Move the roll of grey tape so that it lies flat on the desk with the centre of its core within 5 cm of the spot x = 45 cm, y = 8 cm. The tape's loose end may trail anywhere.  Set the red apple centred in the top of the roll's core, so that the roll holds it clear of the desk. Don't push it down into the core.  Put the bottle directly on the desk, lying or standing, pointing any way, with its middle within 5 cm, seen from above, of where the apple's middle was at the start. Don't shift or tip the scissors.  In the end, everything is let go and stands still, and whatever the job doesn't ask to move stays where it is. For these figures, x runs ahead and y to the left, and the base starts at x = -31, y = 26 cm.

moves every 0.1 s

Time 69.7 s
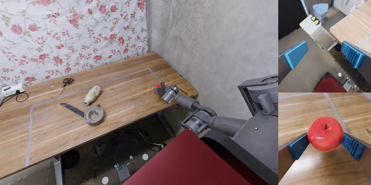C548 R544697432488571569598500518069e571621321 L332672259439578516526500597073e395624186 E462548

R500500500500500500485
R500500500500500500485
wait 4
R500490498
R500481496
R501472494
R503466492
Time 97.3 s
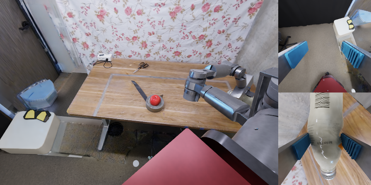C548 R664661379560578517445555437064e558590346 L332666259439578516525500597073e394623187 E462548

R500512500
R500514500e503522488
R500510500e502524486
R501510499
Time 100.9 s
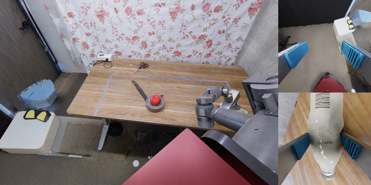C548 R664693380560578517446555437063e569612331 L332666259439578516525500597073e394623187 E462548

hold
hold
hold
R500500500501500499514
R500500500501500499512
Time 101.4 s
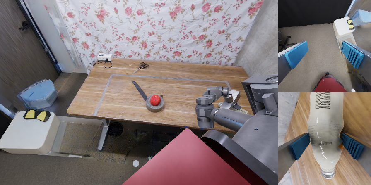C548 R664693379561578517446556437072e569612331 L332666259439578516525500597073e394623187 E462548

R500501500500499500506
hold
hold
hold
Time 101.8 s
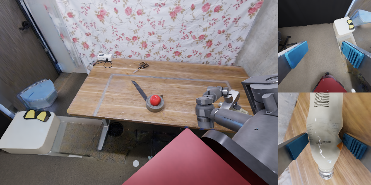C548 R664693379560578518447556437075e568612331 L332666259439578516525500597073e394623187 E462548

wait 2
R494489495
R489478490
R480467488
R476459485
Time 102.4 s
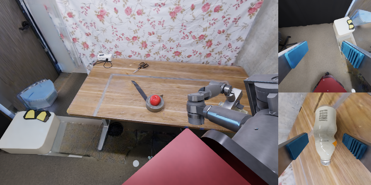C548 R659682374561578517447556436075e558608333 L332666259439578516525500597073e394623187 E462548

R473456490
R474455494
R479462496
R482470496
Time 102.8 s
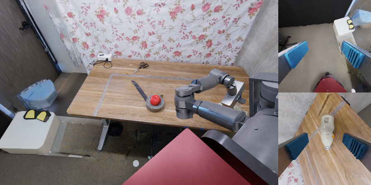C548 R650665371561578517446556437075e545601334 L332666259439578516525500597073e394623187 E462548

R490485498e492502494
R497497500e500507494
hold
hold
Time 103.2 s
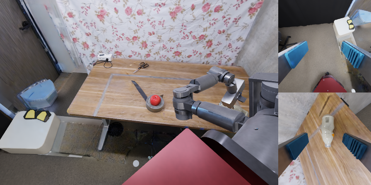C548 R648662371561578518446556437075e543601333 L332666259439578516525500597073e394623187 E462548

hold
hold
hold
hold
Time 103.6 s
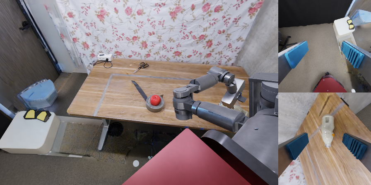C548 R648662371560578518446556437075e543601333 L332666259439578516525500597073e394623187 E462548

hold
hold
hold
hold
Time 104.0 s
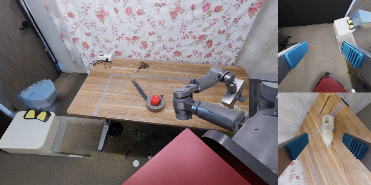C548 R648662371560578518446556437075e543601333 L332666259439578516525500597073e394623187 E462548

hold
hold
hold
hold
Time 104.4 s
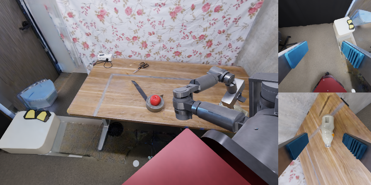C548 R648662371560578518446556437075e543601333 L332666259439578516525500597073e394623187 E462548

done
